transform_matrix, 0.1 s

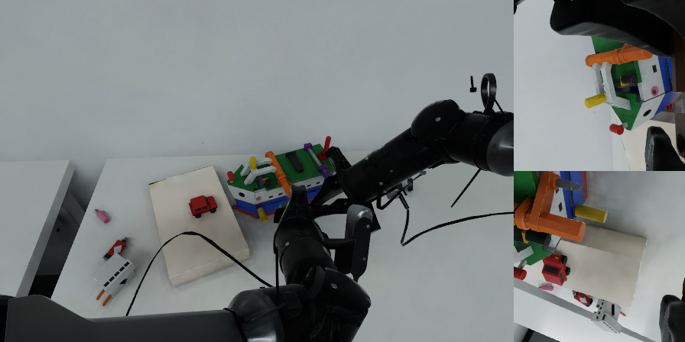R 356 -59 148, 5 63 -77, -89 -32 -32, 11. L 326 -4 172, 87 6 -50, -50 8 -86, 18. Camera 37 36 585, 68 1 -73, -1 -100 -3
right matrix: 0.449 -0.892 0.046 0.356 -0.706 -0.323 0.631 -0.059 -0.548 -0.316 -0.775 0.148; gripper: 0.011
left matrix: 0.011 -0.499 0.866 0.326 -0.996 0.076 0.056 -0.004 -0.094 -0.863 -0.496 0.172; gripper: 0.018

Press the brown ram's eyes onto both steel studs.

right matrix: 0.459 -0.887 0.042 0.355 -0.698 -0.331 0.635 -0.057 -0.549 -0.321 -0.772 0.150; gripper: 0.000
left matrix: -0.015 -0.504 0.864 0.324 -0.996 0.082 0.031 -0.009 -0.086 -0.860 -0.503 0.171
